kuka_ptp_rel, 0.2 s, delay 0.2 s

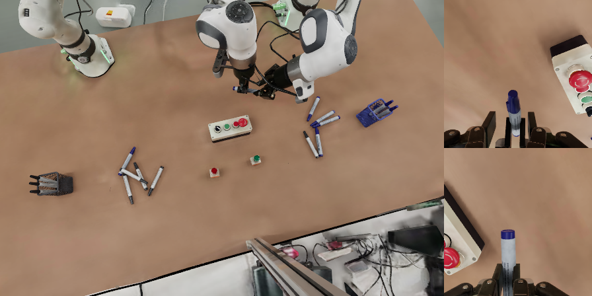R joints 79 39 -27 -85 22 127 165, 395 112 158, 6 12 -99, -88 47 0, 15. L joints -39 11 9 -124 -45 124 -61, 417 156 177, -28 -50 -82, 88 -47 -1, 40. Camera 827 -93 951, -26 7 -96, 24 97 0

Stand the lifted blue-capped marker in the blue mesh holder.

R: GRIP(0.1)
L: PTP_REL {A1 -0.13, A2 0.45, A3 -0.21, A4 -0.12, A5 -0.44, A6 0.56, A7 0.29}
L: GRIP(40.2)
